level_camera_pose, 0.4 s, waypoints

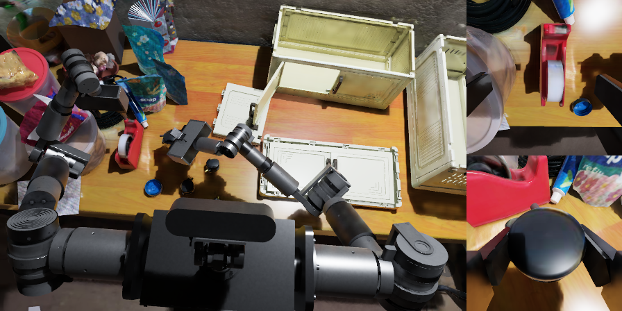R -209 1134 498, -70 59 39, 49 0 87, 44. L -387 1028 530, 1 100 -1, 100 -1 -8, 80. Camera 1236, 2 93 35, 100 -2 0
R448783375430559539549500587044 L403757383501600499600499492080

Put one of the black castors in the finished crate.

R483776380440562551570508571038
